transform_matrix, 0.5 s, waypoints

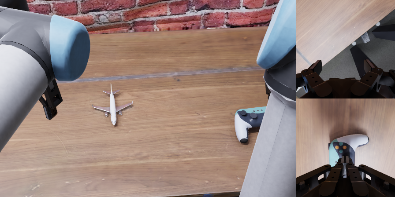R 509 -346 83, 0 0 -100, -100 -7 0, 1. L 335 252 322, 0 -1 -100, -63 -78 1, 85. Camera -193 76 845, 71 -7 -70, -9 -100 0
right matrix: 0.071 -0.997 0.001 0.509 -0.997 -0.071 0.000 -0.346 0.000 0.000 -1.000 0.083; gripper: 0.001
left matrix: 0.775 -0.632 0.000 0.335 -0.632 -0.775 -0.009 0.252 0.006 0.007 -1.000 0.322; gripper: 0.085

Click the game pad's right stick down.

right matrix: 0.073 -0.997 -0.001 0.507 -0.997 -0.073 0.000 -0.345 0.000 0.001 -1.000 0.079; gripper: 0.000
left matrix: 0.775 -0.632 0.000 0.335 -0.632 -0.775 -0.009 0.252 0.006 0.007 -1.000 0.321
